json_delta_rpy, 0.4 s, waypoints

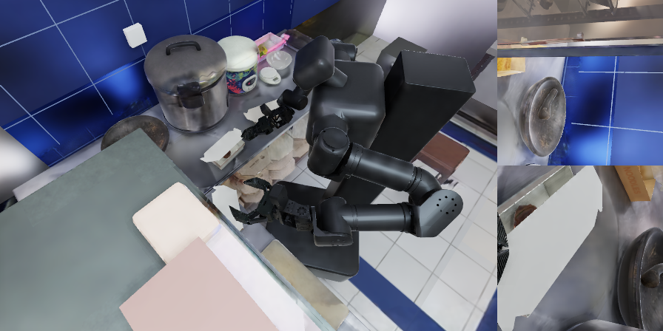R 354 -136 89, 79 37 -49, 43 -90 -1, 0. L 268 334 395, 94 -25 -24, -26 -97 3, 95. Camera 121 708 1194, 12 -52 -84, -97 -23 0

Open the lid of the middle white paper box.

{"right": {"position": {"x": 9.6, "y": -2.7, "z": 21.6}, "rotation": {"roll": -2.1, "pitch": 3.7, "yaw": 0.3}}}
